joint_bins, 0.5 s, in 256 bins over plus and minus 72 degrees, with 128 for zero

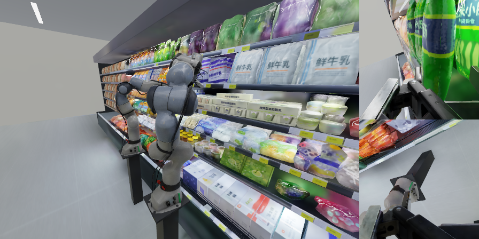R joints 53 -35 -14 -110 12 85 -116, 270 -111 852, -10 36 -93, -39 -87 -29, 88. L joints -14 -20 -12 -134 78 76 81, 426 454 817, 14 99 1, 95 -13 -29, 64. Camera -353 -946 993, 56 78 -27, 81 -58 0

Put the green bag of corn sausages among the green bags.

128 128 128 128 128 128 128 255 119 117 122 123 119 124 129 186
